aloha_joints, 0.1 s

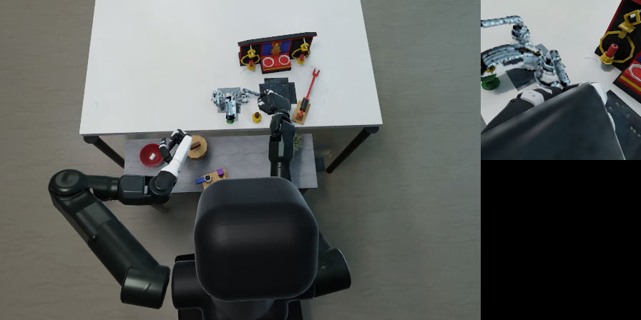R joints -47 5 -22 26 -72 13 32, 629 -122 79, 64 59 -50, 73 -66 16, 0, tips -34 76 203, -24 95 197, -28 70 135, -50 80 129, -71 91 124. L joints -68 54 -90 -41 97 -6 -65, 448 191 182, 82 31 -49, 29 -95 -11, 35, tips 11 56 214, 6 110 210, 19 64 148, 41 72 143, 64 83 142. Camera 33 -11 1188, 30 -2 -95, -6 -100 0
[-1.184, 0.934, -1.565, -0.716, 1.699, -0.098, -1.135, 0.36, 0.011, 0.056, 0.214, 0.006, 0.110, 0.210, 0.019, 0.064, 0.148, 0.041, 0.072, 0.143, 0.064, 0.083, 0.142, -0.827, 0.084, -0.377, 0.451, -1.264, 0.226, 0.558, 0.00, -0.034, 0.076, 0.203, -0.024, 0.095, 0.197, -0.028, 0.070, 0.135, -0.050, 0.080, 0.129, -0.071, 0.091, 0.124]

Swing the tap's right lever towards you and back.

[-1.184, 0.934, -1.565, -0.716, 1.699, -0.098, -1.135, 0.39, 0.012, 0.057, 0.214, 0.006, 0.110, 0.210, 0.019, 0.064, 0.148, 0.041, 0.072, 0.143, 0.064, 0.083, 0.142, -0.824, 0.153, -0.413, 0.438, -1.321, 0.207, 0.576, 0.00, -0.034, 0.076, 0.203, -0.024, 0.095, 0.197, -0.028, 0.070, 0.135, -0.050, 0.080, 0.129, -0.071, 0.091, 0.124]
